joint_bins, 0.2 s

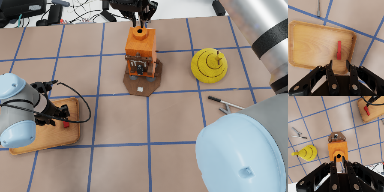R joints 111 -54 45 -86 -92 -145, 668 12 323, 4 -1 -100, 26 96 0, 25. L joints -72 -92 -134 -43 90 -2, 408 367 70, -2 0 -100, 32 -95 -1, 52. Camera 166 -19 798, 42 4 -91, -3 -100 -5

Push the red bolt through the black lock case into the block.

127 129 128 127 130 124 71 128 128 128 128 128 128 152
